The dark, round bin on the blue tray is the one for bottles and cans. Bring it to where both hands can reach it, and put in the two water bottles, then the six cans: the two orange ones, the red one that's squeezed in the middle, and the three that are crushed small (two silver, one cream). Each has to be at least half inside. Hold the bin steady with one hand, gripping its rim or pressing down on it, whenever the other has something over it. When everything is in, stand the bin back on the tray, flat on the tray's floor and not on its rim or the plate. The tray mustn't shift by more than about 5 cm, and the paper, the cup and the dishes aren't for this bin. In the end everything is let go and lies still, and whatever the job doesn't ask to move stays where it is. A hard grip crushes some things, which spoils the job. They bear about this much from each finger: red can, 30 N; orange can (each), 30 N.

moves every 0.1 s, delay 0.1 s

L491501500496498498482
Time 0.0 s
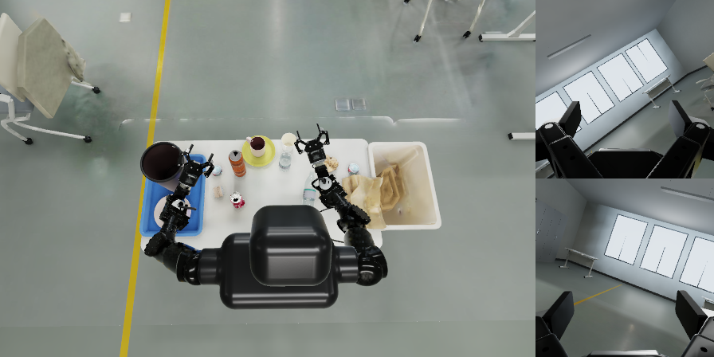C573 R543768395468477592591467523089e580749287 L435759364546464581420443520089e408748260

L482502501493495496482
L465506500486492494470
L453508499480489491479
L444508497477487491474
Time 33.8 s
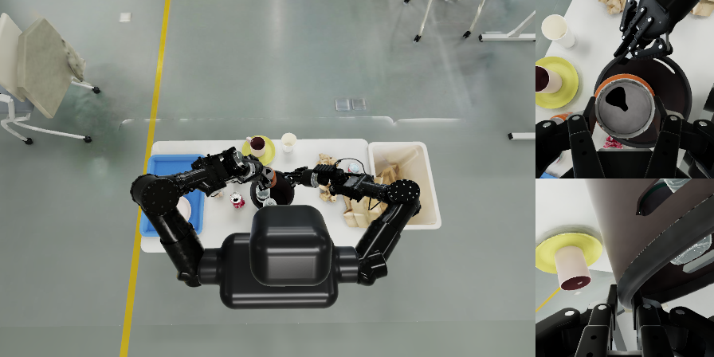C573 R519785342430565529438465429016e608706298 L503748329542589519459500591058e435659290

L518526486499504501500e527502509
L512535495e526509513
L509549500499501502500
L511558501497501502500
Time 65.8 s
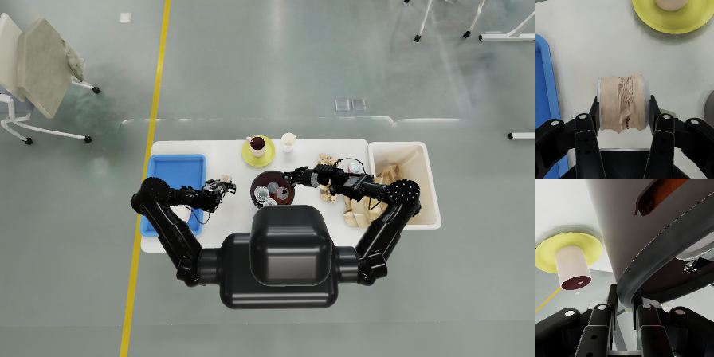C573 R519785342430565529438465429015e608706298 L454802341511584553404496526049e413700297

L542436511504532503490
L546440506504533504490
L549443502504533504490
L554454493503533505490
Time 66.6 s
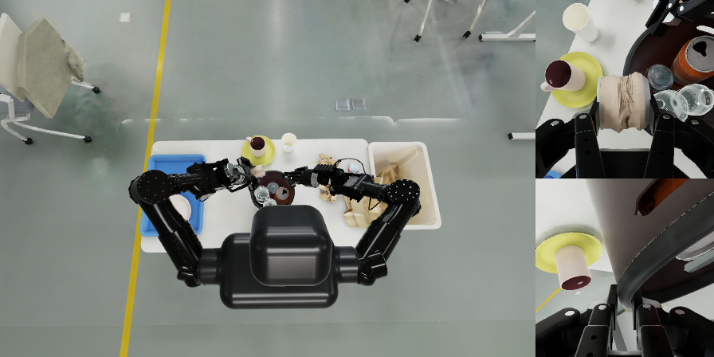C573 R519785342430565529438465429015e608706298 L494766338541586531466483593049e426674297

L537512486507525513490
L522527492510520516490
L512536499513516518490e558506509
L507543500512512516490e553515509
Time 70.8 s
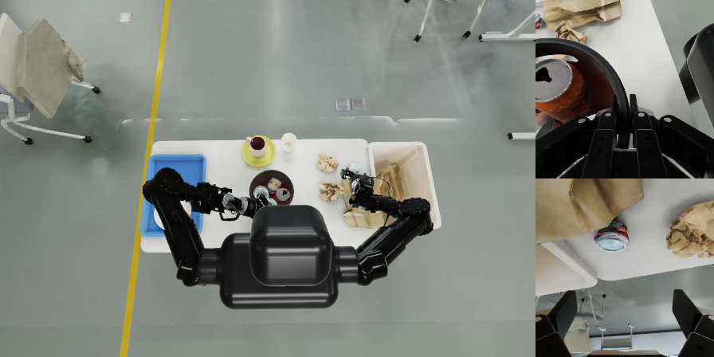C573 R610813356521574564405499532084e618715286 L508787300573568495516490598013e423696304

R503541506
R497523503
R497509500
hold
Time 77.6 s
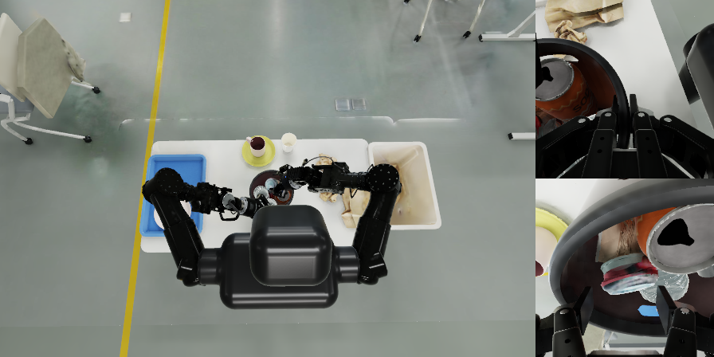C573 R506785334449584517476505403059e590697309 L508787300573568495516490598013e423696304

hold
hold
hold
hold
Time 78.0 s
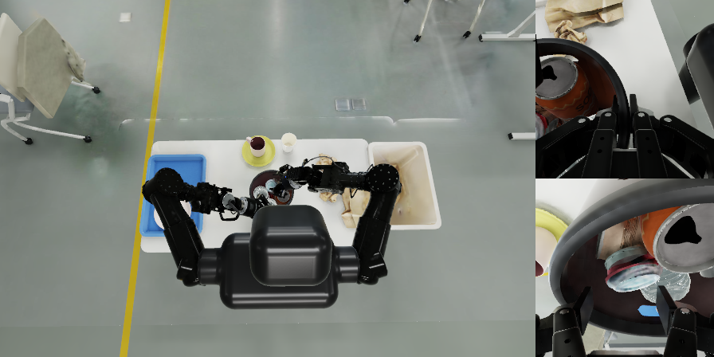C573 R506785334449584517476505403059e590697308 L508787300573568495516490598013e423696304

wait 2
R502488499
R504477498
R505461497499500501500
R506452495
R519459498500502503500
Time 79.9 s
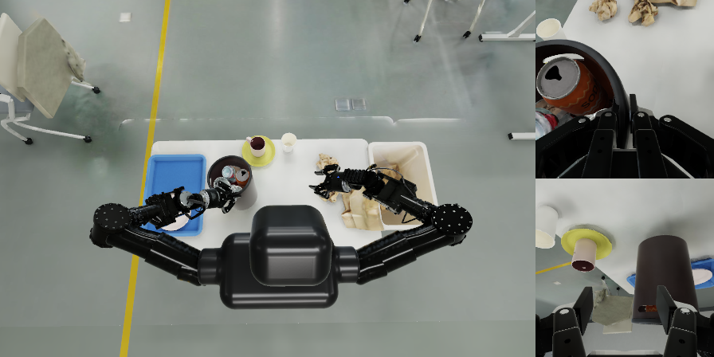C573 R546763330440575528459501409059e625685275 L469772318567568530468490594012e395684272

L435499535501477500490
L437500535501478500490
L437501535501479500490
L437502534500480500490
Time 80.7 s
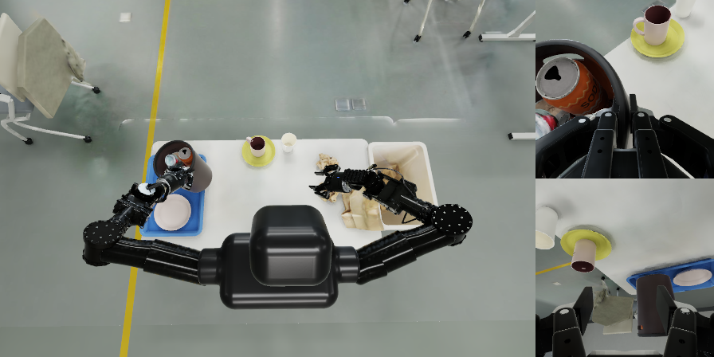C573 R546763330440575527459500409059e625685275 L418773345539567563420490560012e391686262

L473516515500492501490e501511514
L489513505499497500490e500509507
L494508499
L498504498
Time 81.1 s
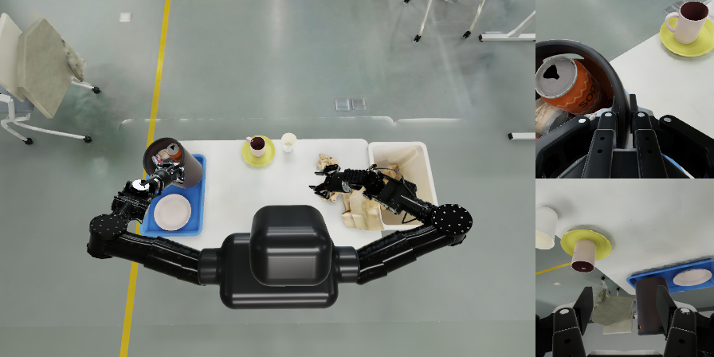C573 R546763330440575527459500409059e625685275 L409777350533567567415490552012e392689267

L499500501
hold
hold
hold
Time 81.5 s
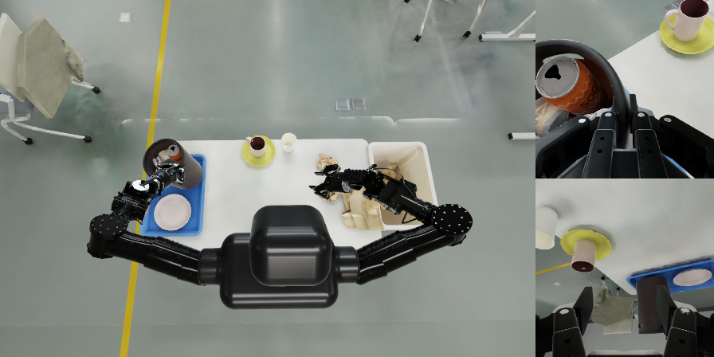C573 R546763330440575527459500409059e625685275 L408777350532568566415490552012e392689267

hold
hold
hold
hold
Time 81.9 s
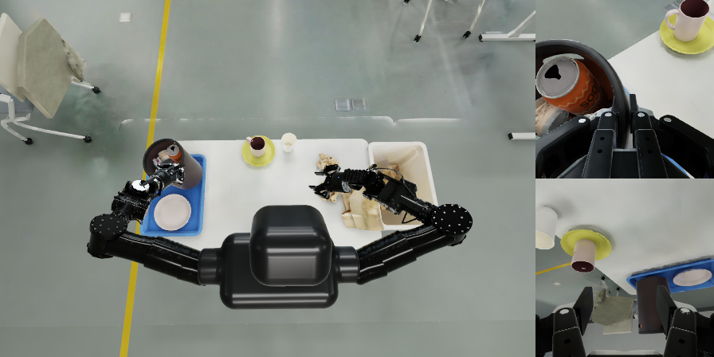C573 R546763330440575527459500409059e625685275 L408777350532567566415490552012e392689267

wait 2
L487499497
L474499494
L469503493
L474506493499499502490
L495513497498499506490
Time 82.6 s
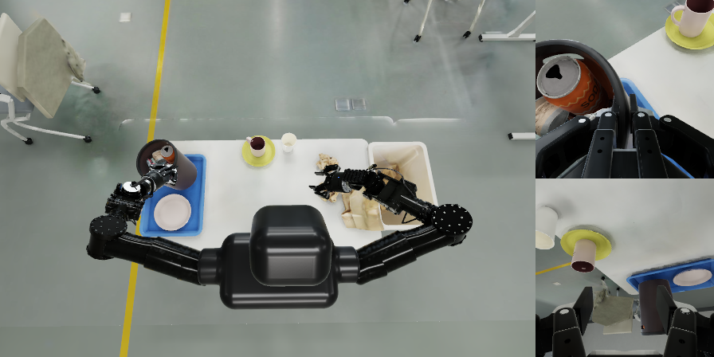C573 R546763330440575527459500409059e625685275 L400777348533567566415489552012e391690266

L510518501498499509490
L523517502498501508490
L523514504498501507490
L518511503498501505490
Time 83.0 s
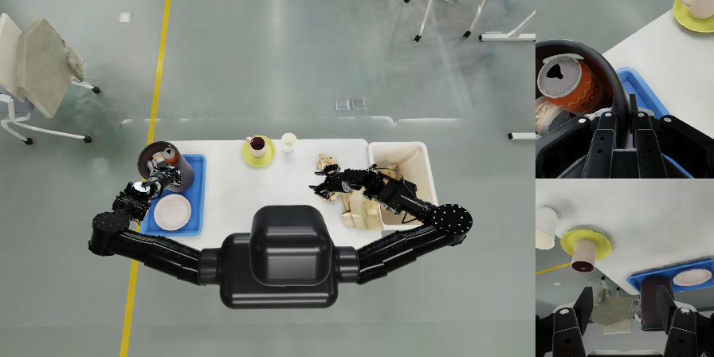C573 R546763330440575527459500409059e625685275 L403783349524572565416481551012e392690269

L515508502499501504490
L507505500
L503503499
L500501499500500501528
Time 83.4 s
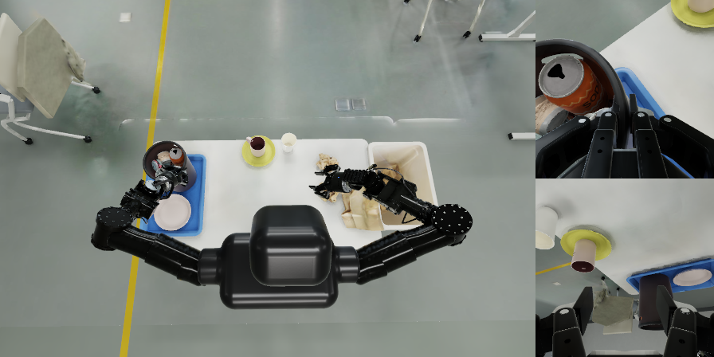C573 R546763330440575527459500409059e625685275 L408786350521574564418478552012e393690272

L500501499500500501528
L500501499499500500523
L500502498499500500507
hold
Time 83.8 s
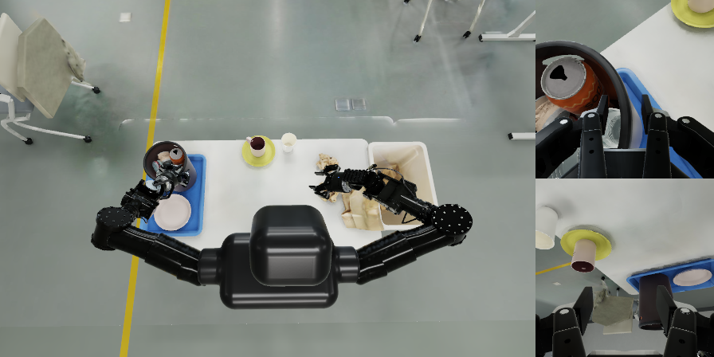C573 R546763330440575527459500409059e625685275 L408785350521574564418478552038e394690272

hold
hold
hold
hold
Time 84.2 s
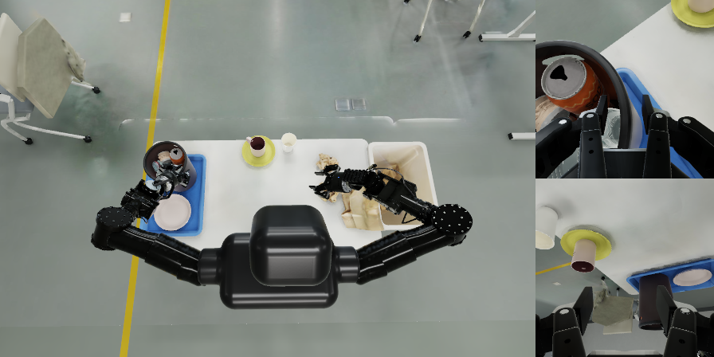C573 R546763330440575527459500409059e625685275 L408786350521574564418478552039e393690271

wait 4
L499487497
L498474495
L499461496
L501456496
L514464482
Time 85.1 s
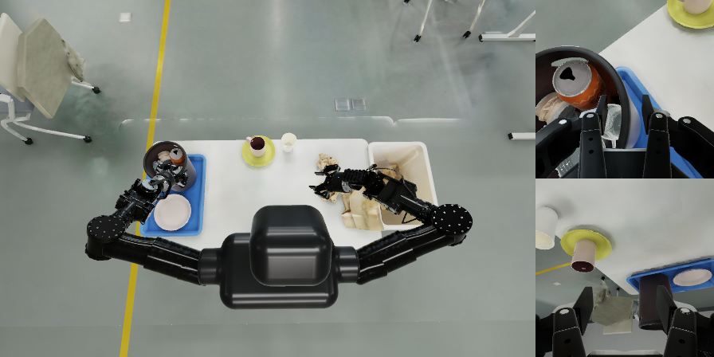C573 R546763330440575527459500409059e625685275 L408777347520576562418478553039e392687263

L527473468
L531485453
L529489448
L520494456
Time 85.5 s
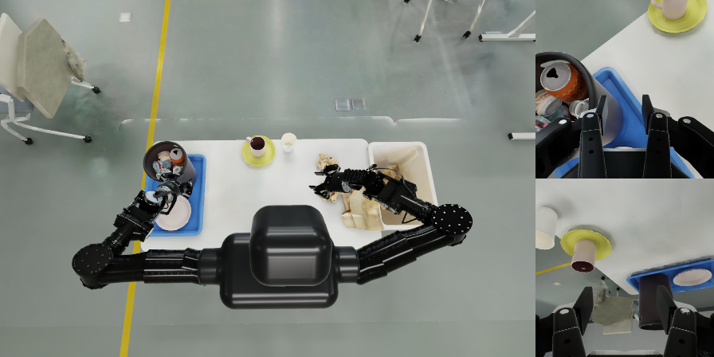C573 R546763330440575527459500409059e625685275 L419769331521575563419478554039e389688245

L512497467
L503499483e504500482
L500500494e502496495
L498503498
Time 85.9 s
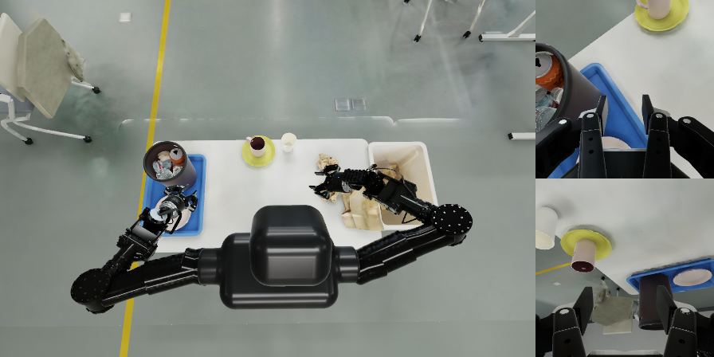C573 R546763330440575527459500409059e625685275 L423767321521574564418477552039e390691231

L500501499
hold
hold
hold
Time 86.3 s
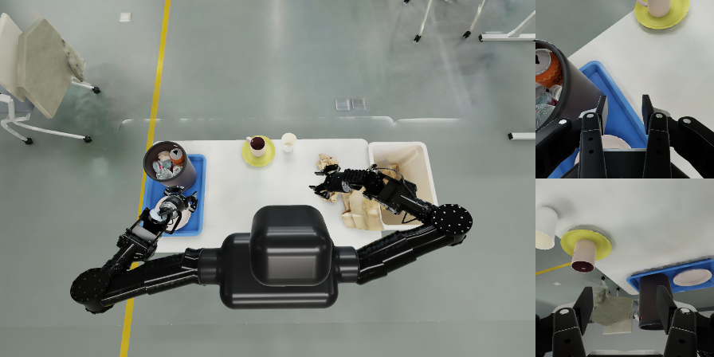C573 R546763330440575527459500409059e625685275 L423768320521574564418478552039e390691231

hold
hold
hold
hold
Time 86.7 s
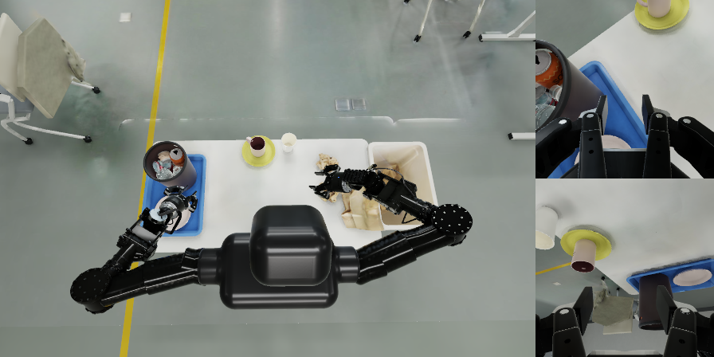C573 R546763330440575527459500409059e625685275 L423768320521574564418478552039e390691231

hold
hold
hold
hold
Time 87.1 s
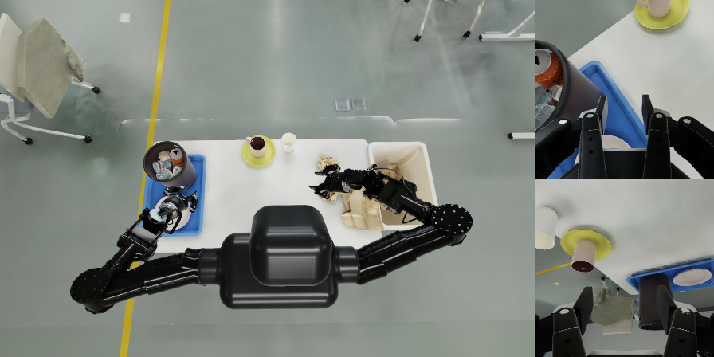C573 R546763330440575527459500409059e625685275 L423768320521574564418478552039e390691231

hold
hold
hold
hold
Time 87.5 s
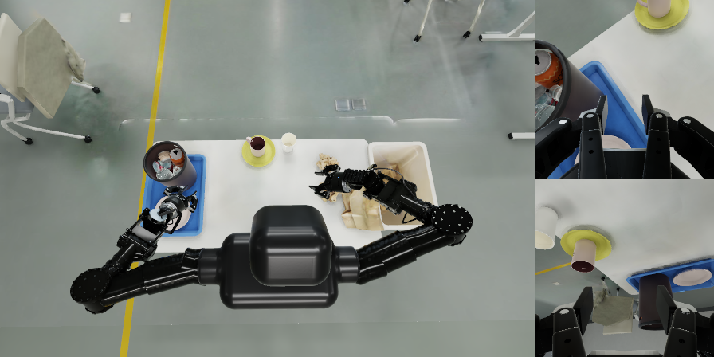C573 R546763330440575527459500409059e625685275 L423768320521574564418478552039e390691231

done
